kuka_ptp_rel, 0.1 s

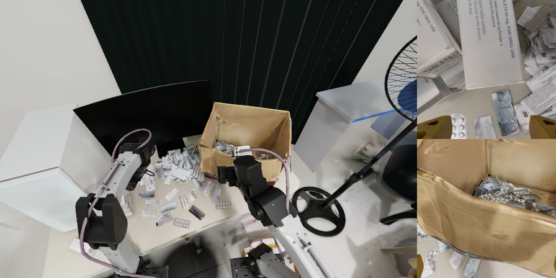R joints 23 51 66 -47 18 13, 270 -168 324, 85 4 -52, 3 -100 -3, 94. L joints -7 102 90 -76 -33 -81, 346 278 178, 10 55 -83, 97 -26 -5, 53. Camera -94 -46 875, 68 -4 -73, -9 -100 -2

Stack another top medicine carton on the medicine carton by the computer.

L: PTP_REL {A1 -0.03, A2 -0.04, A3 -0.05, A4 0.03, A5 -0.02, A6 -0.04}
L: GRIP(53.6)
